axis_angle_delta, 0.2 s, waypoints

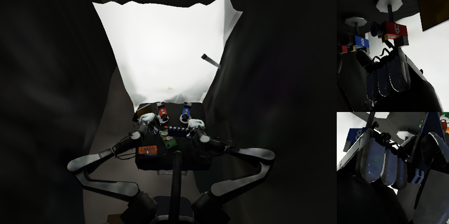R 395 -92 123, 2 66 -75, -99 10 6, 3, tips 34 84 62, 34 56 67, 21 72 4, 37 72 -9, 51 70 -22. L 403 90 192, 2 -85 -52, 100 3 -1, 28, tips 27 -100 82, 26 -45 83, 14 -73 20, 29 -74 7, 44 -78 -6. Camera -118 18 1182, 54 2 -84, 1 -100 -1

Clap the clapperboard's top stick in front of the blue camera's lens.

right position: -0.7 -1.9 -0.2; rotation: -0.14 -0.11 -0.98 6.1; gripper: 0.0; thumb: 0.0 0.1 0.0; index: 0.0 0.0 0.0; middle: 0.0 0.0 0.0
left position: 1.3 -1.9 -0.3; rotation: -0.17 -0.08 -0.98 6.0; gripper: 3.4; thumb: 0.0 0.0 0.0; index: 0.0 -0.1 0.0
